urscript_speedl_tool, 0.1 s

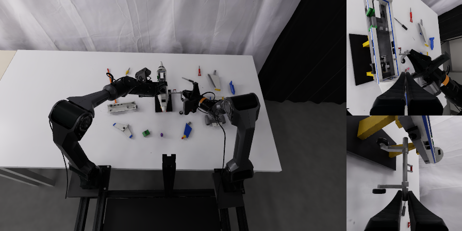R 83 842 615, -59 38 72, -2 -89 45, 10. L -34 755 561, 63 67 40, 75 -66 -8, 0. Camera 918, 2 87 49, 100 -2 0

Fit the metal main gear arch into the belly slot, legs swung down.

speedl(in_tool([0.089, 0.001, 0.051, 0.03, 0.01, 0.00]), a=5) # right
rq_move(255) # right
speedl(in_tool([0.000, 0.000, 0.000, 0.00, 0.00, 0.00]), a=5) # left
rq_move(255) # left
